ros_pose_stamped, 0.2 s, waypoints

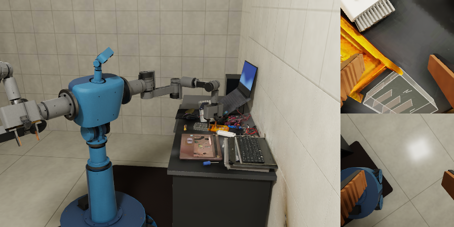R 263 -492 321, 38 -1 -93, -2 -100 0, 68. L 381 676 55, -4 1 -100, -32 -95 1, 58. Base. Head 36 52. Camera 1410 -945 834, -62 71 -34, 75 66 0
right_pose: {position: {x: 0.2633, y: -0.4915, z: 0.3211}, orientation: {x: 0.981, y: -0.007, z: 0.192, w: 0.004}}
right_gripper: {position: 0.0680}
left_pose: {position: {x: 0.3809, y: 0.6758, z: 0.0548}, orientation: {x: 0.987, y: -0.160, z: -0.021, w: 0.001}}
left_gripper: {position: 0.0577}
base: {forward: 0.0000, left: 0.0000, turn_left: 0.000}
head: {pan: 0.621, tilt: 0.900}

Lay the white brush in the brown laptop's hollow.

right_pose: {position: {x: 0.2634, y: -0.4918, z: 0.3208}, orientation: {x: 0.981, y: -0.008, z: 0.192, w: 0.004}}
left_pose: {position: {x: 0.4541, y: 0.6940, z: 0.0618}, orientation: {x: 1.000, y: -0.015, z: 0.024, w: -0.004}}
base: {forward: -0.0001, left: -0.0001, turn_left: 0.000}
head: {pan: 0.619, tilt: 0.899}
